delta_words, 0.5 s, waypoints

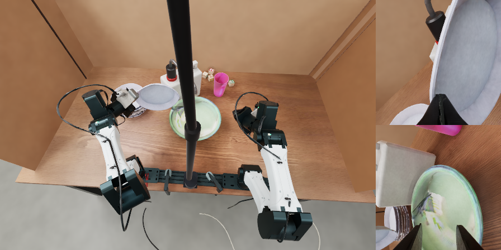R 222 645 421, -30 58 75, 55 75 -36, 30. L -219 594 483, 53 25 81, 67 46 -58, 3. Camera 878, 1 87 49, 100 -1 0

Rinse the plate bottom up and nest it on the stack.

R right 0 tipaway 0 open 1 L left 85 down 44 away 25 tipnear 36 ccw 28 tipright 39 close 3
